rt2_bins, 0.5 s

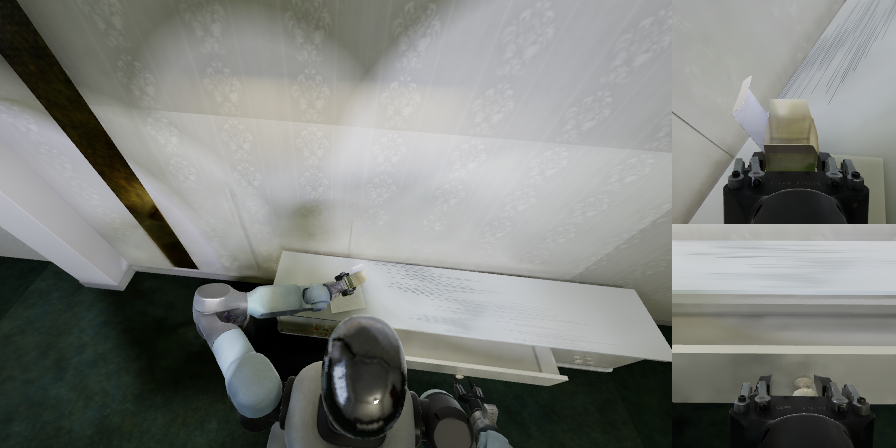R 216 -486 277, 80 -1 -60, -1 -100 -1, 52. L 535 -3 409, 62 -46 -63, -77 -50 -40, 57. Camera -76 48 1556, 63 4 -77, 10 -99 3

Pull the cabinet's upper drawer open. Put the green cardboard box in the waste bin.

0 144 158 164 129 139 130 101 131 150 133 147 122 107 127
